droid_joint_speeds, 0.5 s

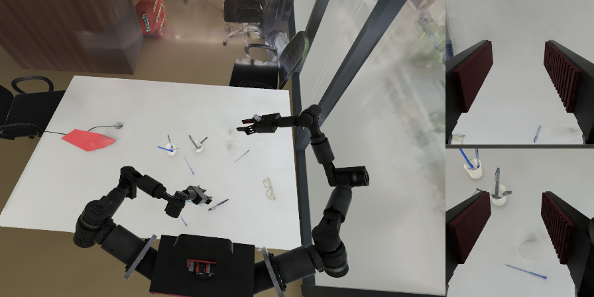R joints -37 47 85 -90 83 84 -17, 609 -88 362, 31 68 -67, 90 -43 -1, 47. L joints 33 80 -20 -117 -33 95 109, 321 65 50, 33 -23 -92, 66 75 5, 47. Camera -91 -42 1367, 48 3 -88, 10 -99 2

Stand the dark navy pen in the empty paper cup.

[0.00, 0.00, 0.00, 0.00, 0.00, 0.00, 0.00, 0.43, 0.12, 0.15, 0.00, 0.03, 0.05, -0.11, 0.34, 0.43]
